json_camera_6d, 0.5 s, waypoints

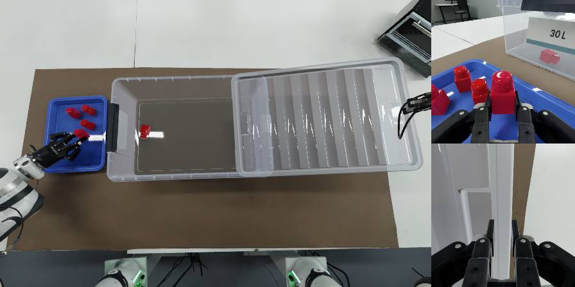R 632 -107 653, 11 16 98, 99 -6 -10, 21. L -555 -30 831, 67 -59 44, 70 71 -11, 32. Camera 879, 1 -17 -99
{"right": {"position": [0.632, -0.107, 0.653], "rotation": [-0.046, -0.984, 0.170, 0.993, -0.063, -0.101], "gripper": 0.021}, "left": {"position": [-0.555, -0.030, 0.831], "rotation": [0.244, -0.386, -0.889, 0.699, 0.706, -0.115], "gripper": 0.032}}

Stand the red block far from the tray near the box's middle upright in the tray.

{"right": {"position": [0.633, -0.108, 0.653], "rotation": [-0.045, -0.984, 0.170, 0.993, -0.063, -0.101], "gripper": 0.000}, "left": {"position": [-0.554, -0.024, 0.869], "rotation": [0.258, -0.409, -0.875, 0.702, 0.702, -0.121], "gripper": 0.000}}
